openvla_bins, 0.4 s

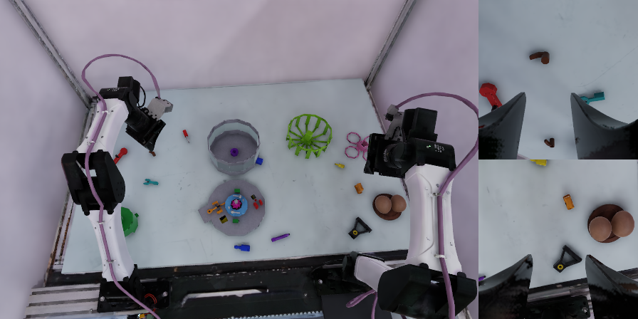R 373 25 793, 10 -1 100, 99 14 -9, 51. L -311 -57 989, 16 31 94, 77 56 -31, 44. Camera 923, -1 -49 -87

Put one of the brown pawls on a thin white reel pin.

128 128 128 128 128 128 157 129 133 138 129 128 128 129
